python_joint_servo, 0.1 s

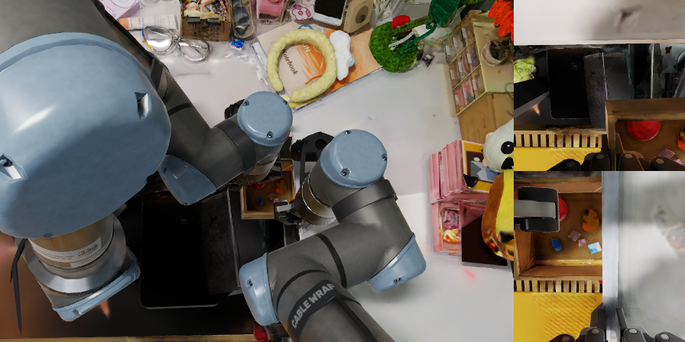R joints -25 -96 -136 -40 91 20, 275 -22 15, -3 -3 -100, 70 -71 0, 12. L joints -101 -100 -150 -20 90 -56, 271 114 -44, 0 0 -100, 70 -71 0, 6. Camera 5 -6 867, 31 12 -94, 66 -74 13
right.servo_j([-0.431, -1.668, -2.379, -0.706, 1.585, 0.347])
right.gripper.move(0.012)
left.servo_j([-1.764, -1.738, -2.626, -0.354, 1.572, -0.981])
left.gripper.move(0.006)

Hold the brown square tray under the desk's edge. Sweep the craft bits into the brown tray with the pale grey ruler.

right.servo_j([-0.536, -1.660, -2.373, -0.720, 1.580, 0.243])
right.gripper.move(0.000)
left.servo_j([-1.692, -1.508, -2.689, -0.520, 1.572, -0.910])
left.gripper.move(0.000)
